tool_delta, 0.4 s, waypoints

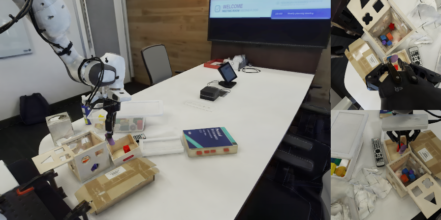R -259 487 738, -17 97 -20, -8 19 98, 30. Camera 643, -1 45 89, 100 3 0

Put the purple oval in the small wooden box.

R491518511500499499470
